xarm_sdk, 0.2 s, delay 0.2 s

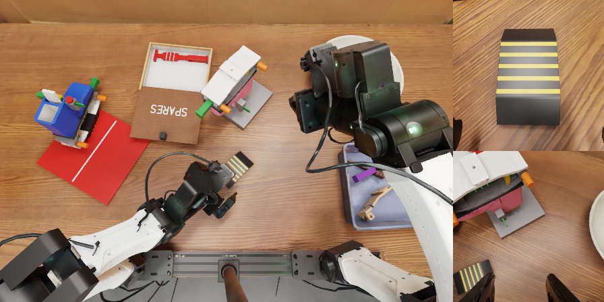R 319 -130 314, 58 23 -78, 35 -94 -2, 38. L 209 32 44, 49 -50 -71, -71 -70 0, 94. Camera 55 23 816, 30 -1 -95, 0 -100 1
right.set_servo_cartesian([319.1, -130.1, 313.6, -178.3, -38.5, 19.3])
right.set_gripper_position(331)
left.set_servo_cartesian([209.4, 31.8, 44.4, 179.9, -44.4, -45.2])
left.set_gripper_position(820)

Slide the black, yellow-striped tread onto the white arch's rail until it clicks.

right.set_servo_cartesian([319.2, -130.1, 313.5, -178.3, -38.5, 19.3])
right.set_gripper_position(330)
left.set_servo_cartesian([222.1, 22.3, 28.6, 180.2, -44.2, -45.3])
left.set_gripper_position(824)
